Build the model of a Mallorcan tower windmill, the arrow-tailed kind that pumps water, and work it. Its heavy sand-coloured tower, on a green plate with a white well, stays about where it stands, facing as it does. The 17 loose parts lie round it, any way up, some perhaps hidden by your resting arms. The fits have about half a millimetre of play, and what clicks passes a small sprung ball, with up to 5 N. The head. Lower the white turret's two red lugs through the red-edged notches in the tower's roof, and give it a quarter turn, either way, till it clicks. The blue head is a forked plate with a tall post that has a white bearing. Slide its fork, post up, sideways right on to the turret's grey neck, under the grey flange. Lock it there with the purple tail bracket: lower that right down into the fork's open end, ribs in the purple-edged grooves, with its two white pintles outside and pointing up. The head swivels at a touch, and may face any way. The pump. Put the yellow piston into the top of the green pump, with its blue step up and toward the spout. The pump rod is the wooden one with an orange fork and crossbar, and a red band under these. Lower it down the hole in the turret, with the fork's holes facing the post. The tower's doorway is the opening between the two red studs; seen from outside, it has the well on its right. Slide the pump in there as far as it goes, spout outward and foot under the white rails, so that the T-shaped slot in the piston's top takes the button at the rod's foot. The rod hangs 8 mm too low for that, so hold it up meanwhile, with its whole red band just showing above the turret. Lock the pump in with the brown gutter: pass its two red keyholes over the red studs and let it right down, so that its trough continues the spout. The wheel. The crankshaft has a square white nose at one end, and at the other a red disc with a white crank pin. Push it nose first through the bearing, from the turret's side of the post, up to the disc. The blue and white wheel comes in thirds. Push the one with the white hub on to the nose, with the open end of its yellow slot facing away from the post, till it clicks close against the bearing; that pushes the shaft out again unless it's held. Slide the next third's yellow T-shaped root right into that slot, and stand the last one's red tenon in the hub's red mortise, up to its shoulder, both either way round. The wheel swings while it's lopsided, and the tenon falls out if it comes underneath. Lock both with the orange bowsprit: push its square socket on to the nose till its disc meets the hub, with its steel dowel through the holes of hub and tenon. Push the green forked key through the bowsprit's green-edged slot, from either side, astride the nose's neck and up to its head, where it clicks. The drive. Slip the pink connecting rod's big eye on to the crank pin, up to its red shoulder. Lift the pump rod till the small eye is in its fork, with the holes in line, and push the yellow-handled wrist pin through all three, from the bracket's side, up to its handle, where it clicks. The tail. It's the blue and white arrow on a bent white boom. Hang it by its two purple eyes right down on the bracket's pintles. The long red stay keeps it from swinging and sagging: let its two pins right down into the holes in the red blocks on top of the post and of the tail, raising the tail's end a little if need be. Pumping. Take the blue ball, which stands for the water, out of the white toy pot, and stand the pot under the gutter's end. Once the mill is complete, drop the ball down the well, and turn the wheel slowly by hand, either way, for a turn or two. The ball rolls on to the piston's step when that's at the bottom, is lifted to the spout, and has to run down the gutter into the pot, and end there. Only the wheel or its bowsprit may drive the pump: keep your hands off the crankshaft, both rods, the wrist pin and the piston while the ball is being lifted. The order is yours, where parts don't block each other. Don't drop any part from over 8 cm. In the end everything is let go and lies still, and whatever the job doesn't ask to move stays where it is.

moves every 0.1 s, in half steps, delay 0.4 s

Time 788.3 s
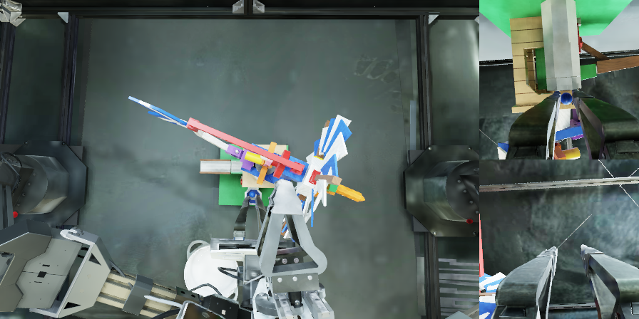C584 R506571254487500599503400500022 L503648247499550587400497501010

L503480500
L503486500
L502490499
L500494500
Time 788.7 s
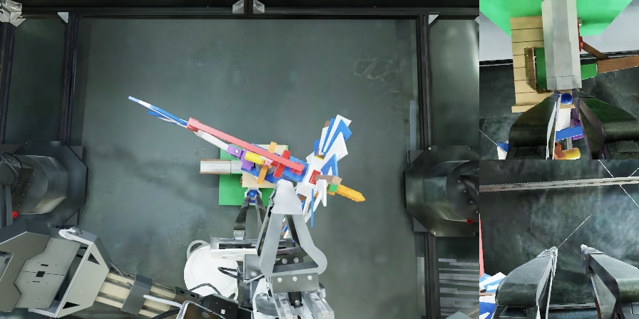C584 R506571254487500599503400500022 L503647248500550586400498501010

L500494500
hold
hold
hold
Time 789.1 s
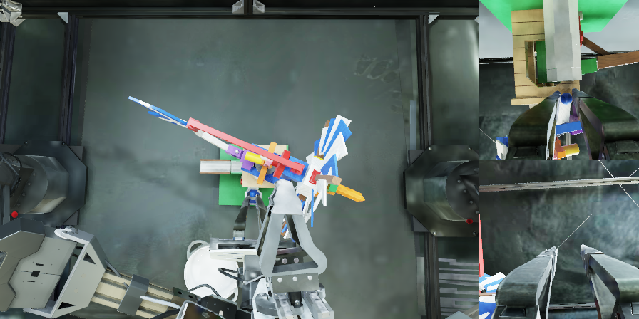C584 R506571254487500599503400500022 L503646247500551586400499501010

hold
L500504503
L502506506
L502504506
L501504504
L500504503500500500517
L501504502500500500517
